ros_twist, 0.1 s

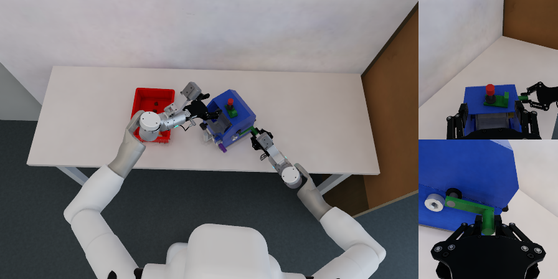R 578 -129 110, 83 46 -31, 56 -74 37, 16. L 589 46 301, 56 -74 -37, -80 -60 0, 71. Camera 30 42 1267, 40 1 -92, 5 -100 1

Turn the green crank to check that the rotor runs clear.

right_twist: {linear: {x: -0.010, y: 0.007, z: 0.060}, angular: {x: 0.00, y: 0.00, z: 0.00}}
right_gripper: {position: 0.000}
left_twist: {linear: {x: 0.000, y: 0.000, z: 0.000}, angular: {x: 0.00, y: 0.00, z: 0.00}}
left_gripper: {position: 0.072}
